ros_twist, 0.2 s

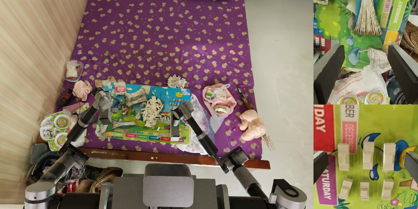R 412 -72 19, -1 0 -100, 100 2 -1, 67. L 457 286 141, 0 -1 -100, -100 -9 0, 36. Camera 20 29 1293, 41 0 -91, 2 -100 1

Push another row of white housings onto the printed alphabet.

right_twist: {linear: {x: 0.005, y: 0.001, z: -0.012}, angular: {x: 0.00, y: 0.00, z: 0.00}}
right_gripper: {position: 0.059}
left_twist: {linear: {x: 0.000, y: 0.000, z: 0.000}, angular: {x: 0.00, y: 0.00, z: 0.00}}
left_gripper: {position: 0.036}
